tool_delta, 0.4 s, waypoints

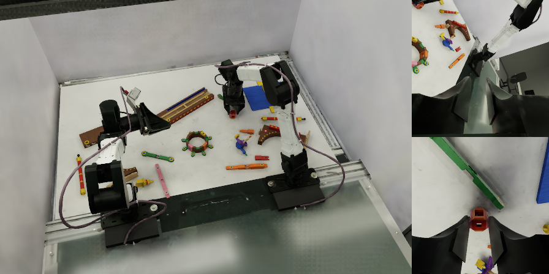R 117 1121 1041, -2 97 26, 100 0 6, 29. L -140 905 778, 91 6 41, 25 -88 -41, 24. Camera 1148, 0 78 62, 100 0 0

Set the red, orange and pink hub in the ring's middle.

R499483459502500492471 L500500500500500500499
